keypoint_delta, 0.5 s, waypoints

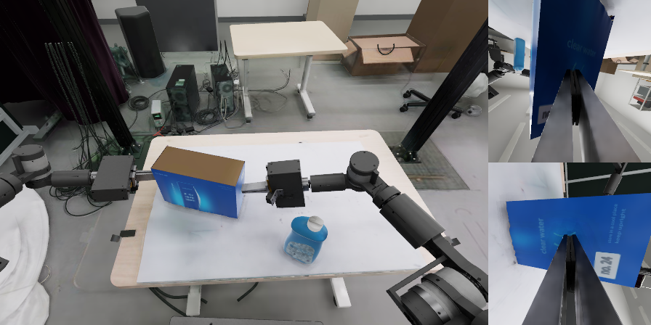R 6 551 392, -96 26 10, -26 -97 4, 0. L -262 554 444, 95 21 22, -26 19 95, 0. Base. Head 2 48. Camera 655, 0 75 67, 100 0 0

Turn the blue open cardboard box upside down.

R501505500499500500499500500 L502503499501499500501499500 B500500500 E500500
